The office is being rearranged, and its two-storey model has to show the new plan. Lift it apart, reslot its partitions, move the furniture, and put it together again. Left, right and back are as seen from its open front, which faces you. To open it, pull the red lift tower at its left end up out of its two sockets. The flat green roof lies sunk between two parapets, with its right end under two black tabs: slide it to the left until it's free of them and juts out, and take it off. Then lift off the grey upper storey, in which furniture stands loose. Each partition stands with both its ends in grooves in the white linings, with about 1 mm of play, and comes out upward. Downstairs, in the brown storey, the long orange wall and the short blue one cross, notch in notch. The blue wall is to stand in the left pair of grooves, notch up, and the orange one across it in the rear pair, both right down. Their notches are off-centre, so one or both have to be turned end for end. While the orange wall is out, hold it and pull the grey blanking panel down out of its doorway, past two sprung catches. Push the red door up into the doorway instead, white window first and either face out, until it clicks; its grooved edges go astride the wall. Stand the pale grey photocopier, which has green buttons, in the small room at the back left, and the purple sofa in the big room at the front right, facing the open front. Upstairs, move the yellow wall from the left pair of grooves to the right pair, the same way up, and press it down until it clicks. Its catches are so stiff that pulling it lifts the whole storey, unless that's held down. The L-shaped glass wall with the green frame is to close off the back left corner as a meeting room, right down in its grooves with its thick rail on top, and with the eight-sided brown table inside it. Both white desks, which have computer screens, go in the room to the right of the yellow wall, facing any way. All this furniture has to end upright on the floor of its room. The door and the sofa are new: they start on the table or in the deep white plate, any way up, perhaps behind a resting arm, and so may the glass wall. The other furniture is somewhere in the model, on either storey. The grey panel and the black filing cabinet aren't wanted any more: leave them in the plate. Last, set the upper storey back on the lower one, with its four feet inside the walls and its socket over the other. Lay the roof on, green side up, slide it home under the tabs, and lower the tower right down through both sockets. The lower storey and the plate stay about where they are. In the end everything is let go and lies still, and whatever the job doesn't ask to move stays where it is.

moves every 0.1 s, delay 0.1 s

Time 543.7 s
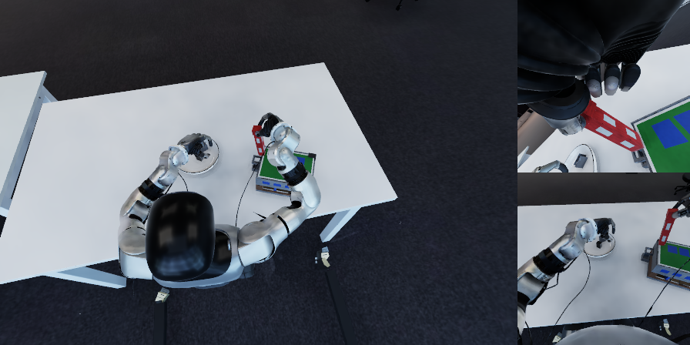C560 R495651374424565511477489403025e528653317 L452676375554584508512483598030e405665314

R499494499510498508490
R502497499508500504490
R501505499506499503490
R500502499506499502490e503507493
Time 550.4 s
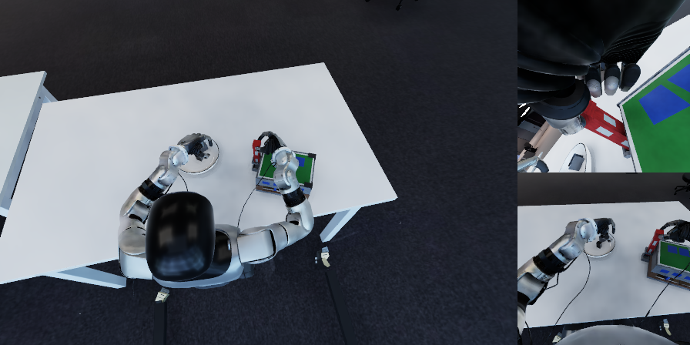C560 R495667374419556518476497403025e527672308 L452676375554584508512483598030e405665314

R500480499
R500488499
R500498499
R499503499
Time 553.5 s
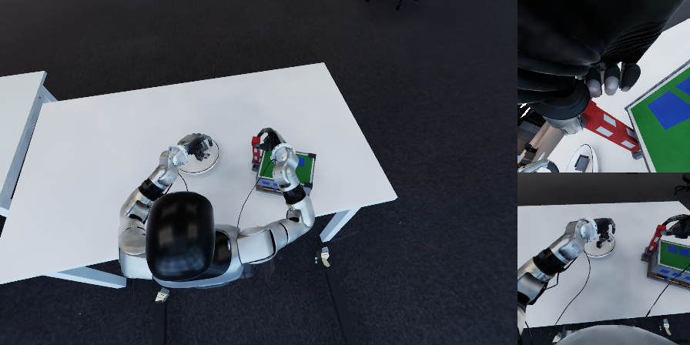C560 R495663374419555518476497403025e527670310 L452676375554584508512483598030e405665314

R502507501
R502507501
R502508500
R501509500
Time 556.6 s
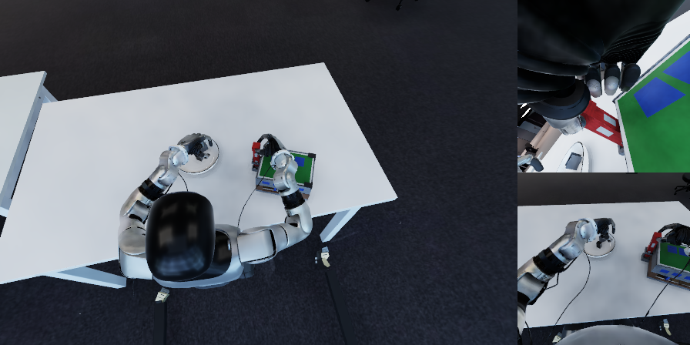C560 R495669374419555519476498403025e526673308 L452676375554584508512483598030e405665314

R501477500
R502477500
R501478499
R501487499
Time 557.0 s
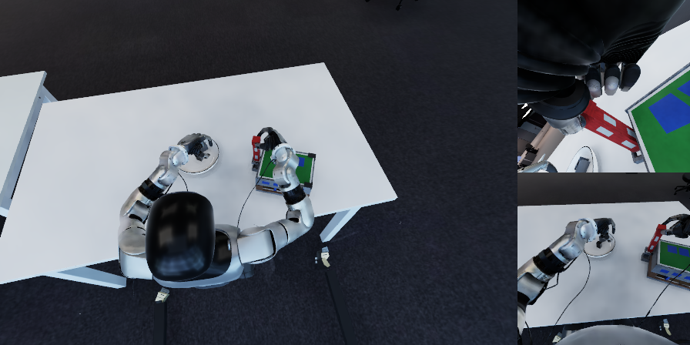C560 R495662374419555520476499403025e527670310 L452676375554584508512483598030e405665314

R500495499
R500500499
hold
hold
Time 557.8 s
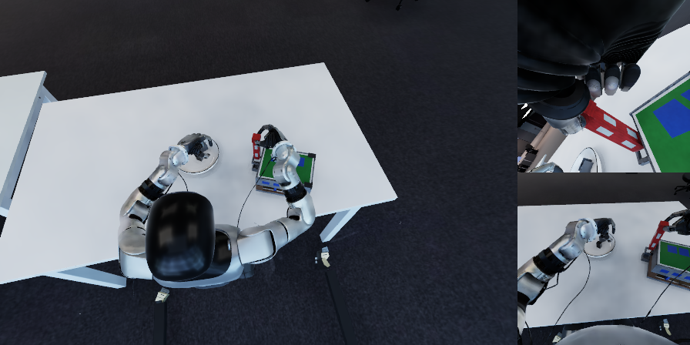C560 R495660374419555520475499403025e527668311 L452676375554584508512483598030e405665314

R500503500
R500502500
hold
hold
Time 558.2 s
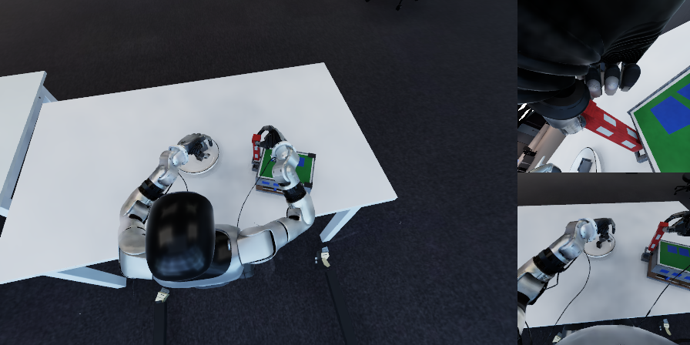C560 R495660374419555520474497403025e527668311 L452676375554584508512483598030e405665314

hold
R500500501
R500502501
R500504501
R501506501
R501507500
R501508500
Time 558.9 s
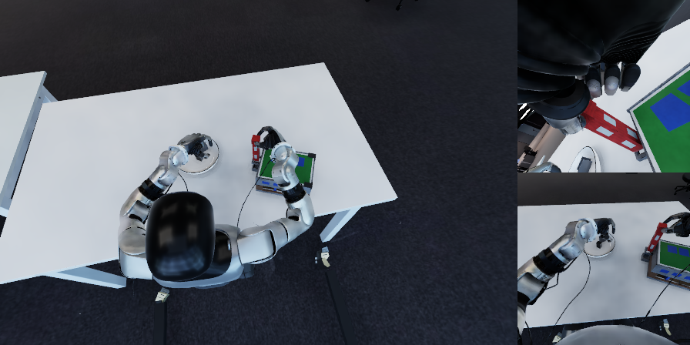C560 R495662374418554520474496403025e527669311 L452676375554584508512483598030e405665314

R501507501
R501505501
R502506500
R501508500
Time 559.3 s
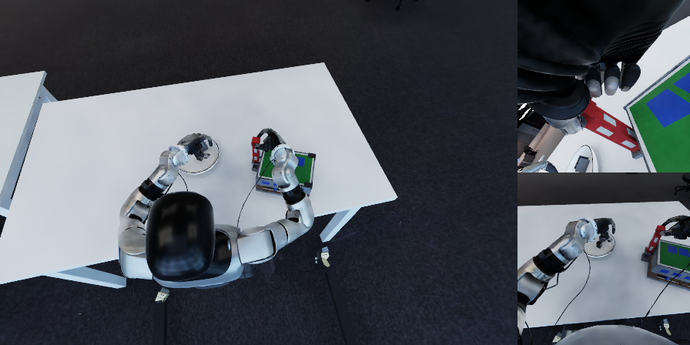C560 R495664374418554520474497403025e527671310 L452676375554584508512483598030e405665314

R501507500
R500507500
R500508500
R500508500
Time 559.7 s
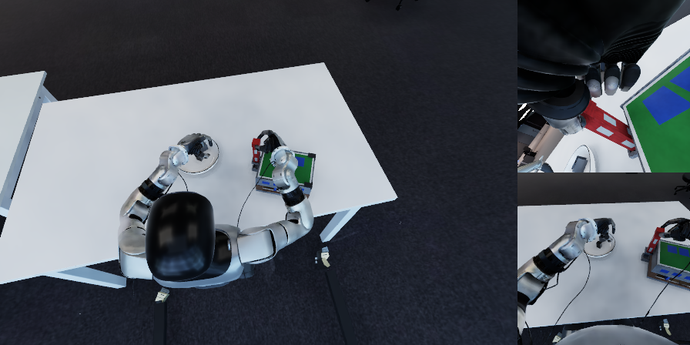C560 R495666374419554520474497404025e526672309 L452676375554584508512483598030e405665314

R500508500
R500508500
R500507500
R500507500
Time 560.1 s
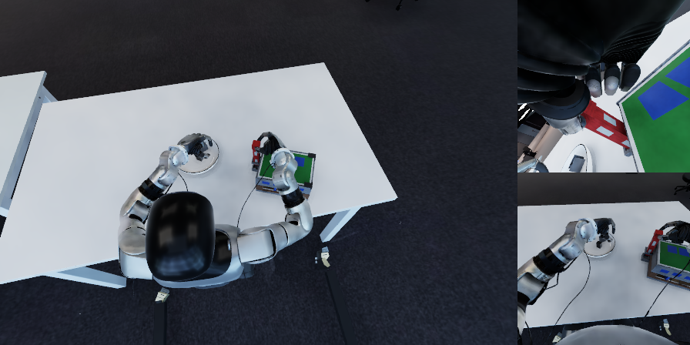C560 R495669374418554520474496404025e526673308 L452676375554584508512483598030e405665314

R500508500
R500508500
R500508500
R500508500
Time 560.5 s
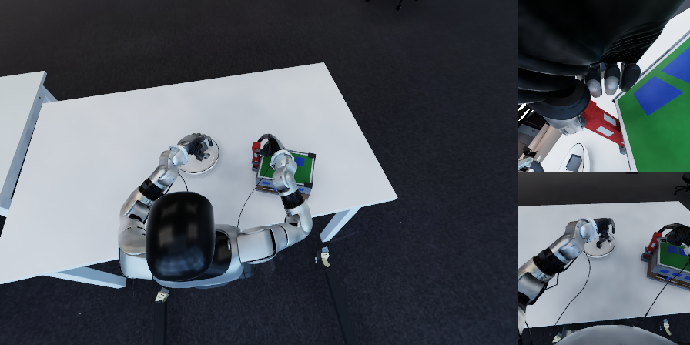C560 R495671374418554520474496404025e526674307 L452676375554584508512483598030e405665314

R500507500
R500507500
R500508500
R500507500
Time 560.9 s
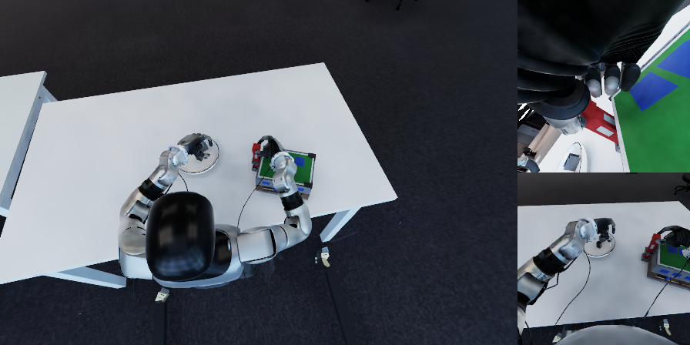C560 R495673374418554520474496404025e525676306 L452676375554584508512483598030e405665314

R500508500
R500509500
R500508500
R499505500
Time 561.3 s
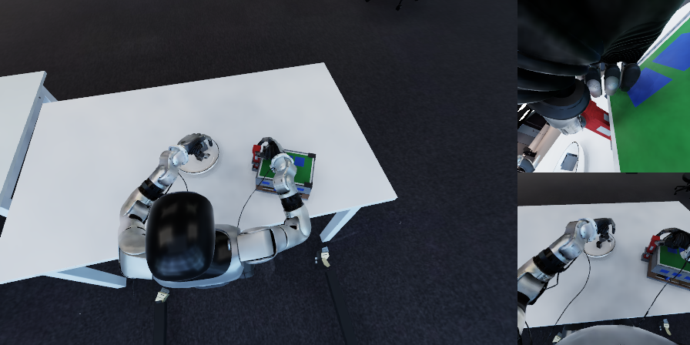C560 R495675374418554520474497403025e525677305 L452676375554584508512483598030e405665314

R500505500
R500505500
R500505500
R500505500
R500505500
R500505500
R500505501
R500505500499501500526
R500505500499501500526
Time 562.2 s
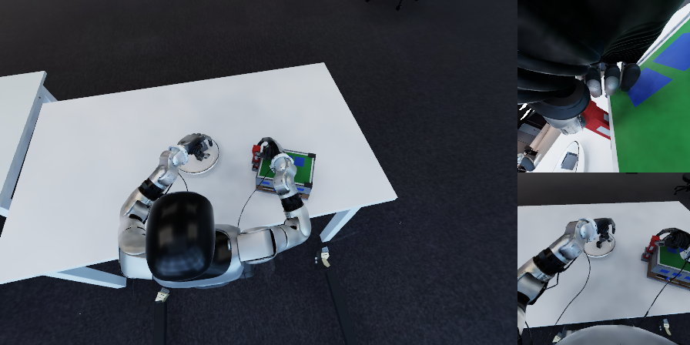C560 R495675374418554520475497403025e525677305 L452676375554584508512483598030e405665314

R500505500499501500519
R500505499
R500505499
R501505499
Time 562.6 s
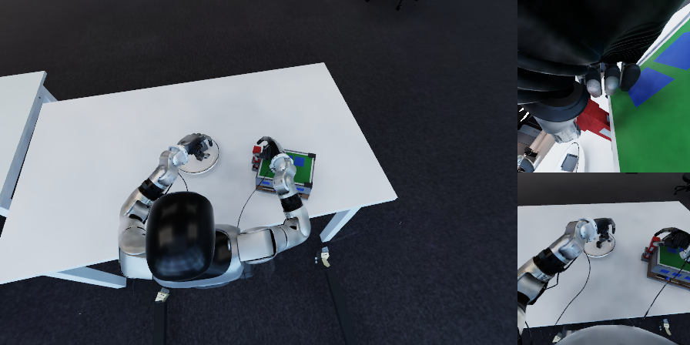C560 R495675374418554521474498403042e525676305 L452676375554584508512483598030e405665314

R501504499
R501505499
R500505499
R500504499
R501504499
R501504499
R501504499
R501505499
R501504499
R500492499
R501480499
R502470499500498497500
R504465499502497495500
R509473499504494489516
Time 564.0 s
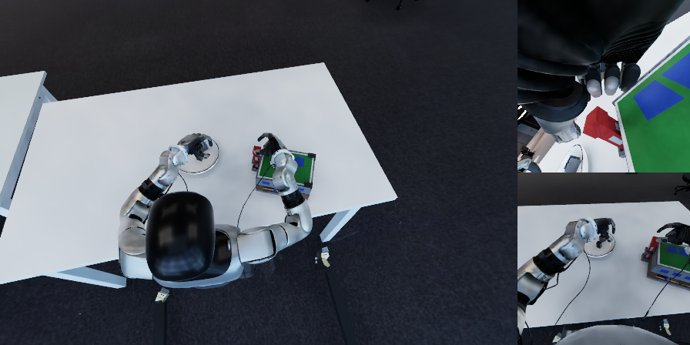C560 R496669374420556520474498403042e526673307 L452676375554584508512483598030e405665314

R511481498506492485516
R513488499507490482509
R514488500508489482500
R516489501509490481500
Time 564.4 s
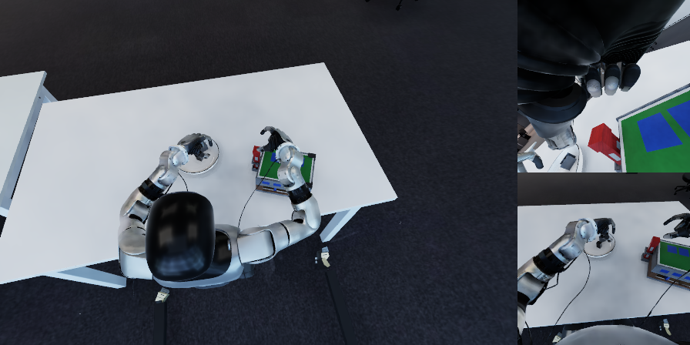C560 R499663374429568516484507401055e531666308 L452676375554584508512483598030e405665314

R516489501509490481500
R516490500509490481500
R517491500508490481500
R517490500509490481500
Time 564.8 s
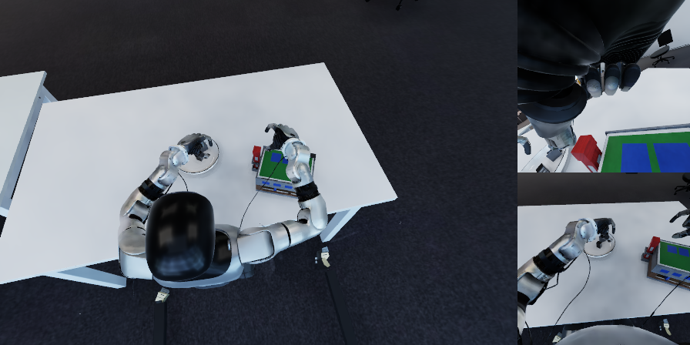C560 R504661373443581515499517402055e534661306 L452676375554584508512483598030e405665314

R517490500509491481500
R517490500509490480500
R517489500509490480500
R517490500508490480500
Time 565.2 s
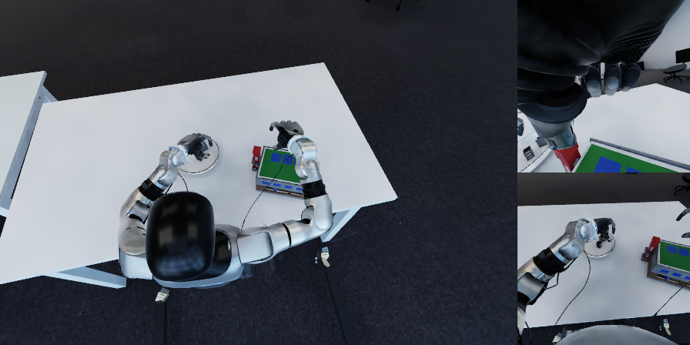C560 R510658373464592518518526405055e535656305 L452676375554584508512483598030e405665314

R517491500508491481500
R517491500508491481500
R518491500509491481500
R517491499508491482500
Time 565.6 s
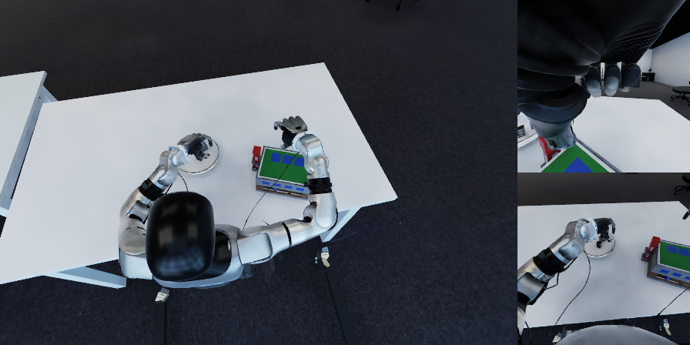C560 R515657373481596522533527410055e536653305 L452676375554584508512483598030e405665314

R515492499507492485500
R512493499505494487500
R508495499504496492500
R508494499504497493500
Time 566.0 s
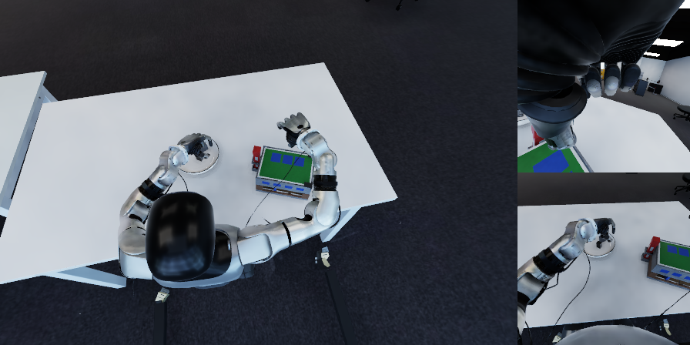C560 R519655373496596527546526415055e536650306 L452676375554584508512483598030e405665314

R509493500504496493500
R510492500505496491500
R510494500504496491500
R507496499503497494500
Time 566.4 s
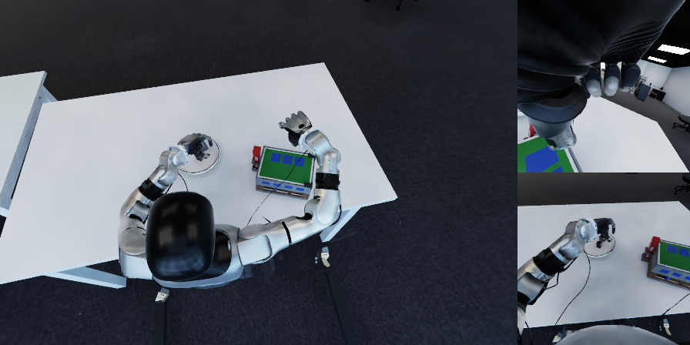C560 R521654373505595532554524419055e536648306 L452676375554584508512483598030e405665314

R504495499502499498500
R503496499
R502495500
R501495500
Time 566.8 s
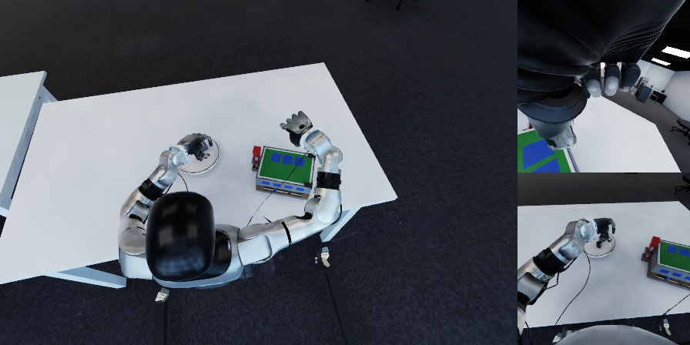C560 R522654373507594532555523420055e536648306 L452676375554584508512483598030e405665314

R501495500
R501496500
R500496500
R500496500
R500497500
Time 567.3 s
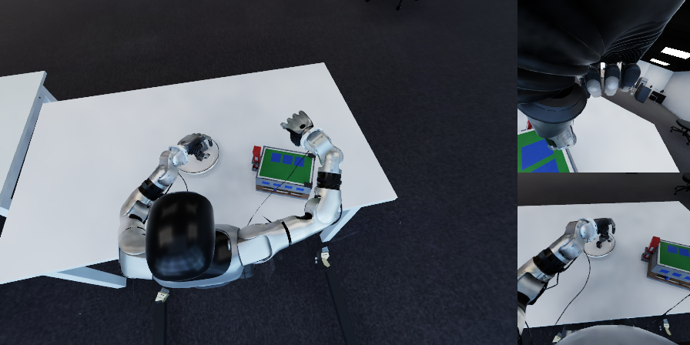C560 R523654373507594533555524420055e536648306 L452676375554584508512483598030e405665314

R500499500
hold
hold
hold
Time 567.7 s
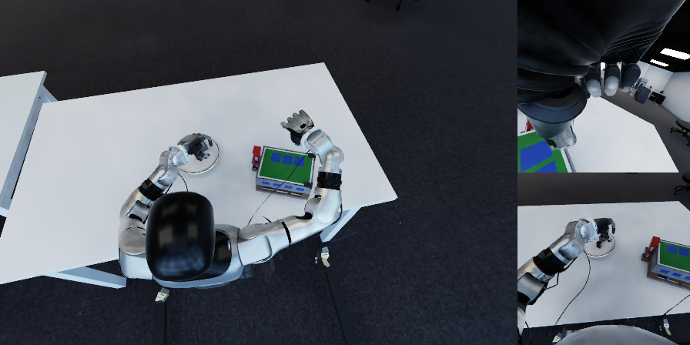C560 R523653373507594533555525420055e536647306 L452676375554584508512483598030e405665314

hold
hold
hold
hold
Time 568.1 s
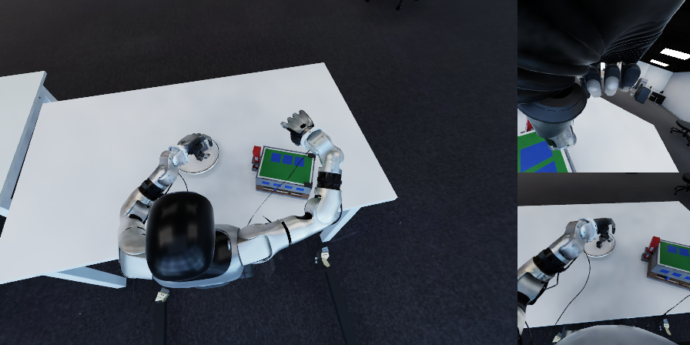C560 R523653373507594533555525420055e536647306 L452676375554584508512483598030e405665314

hold
hold
hold
hold
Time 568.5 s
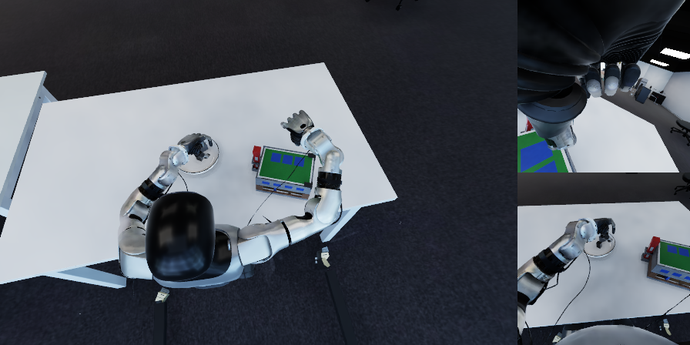C560 R523653373507594533555525420056e536648306 L452676375554584508512483598030e405665314

hold
hold
hold
hold
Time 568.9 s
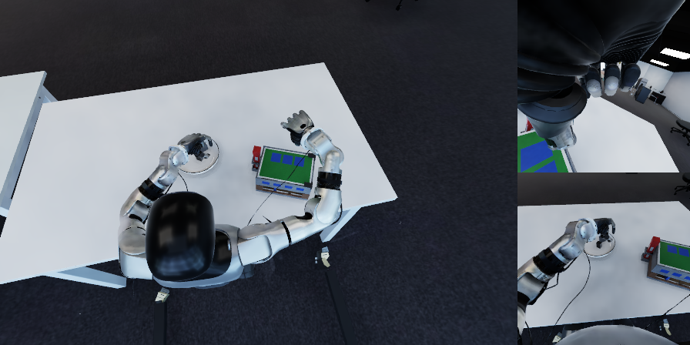C560 R523653373507594533555524420056e536648306 L452676375554584508512483598030e405665314

done
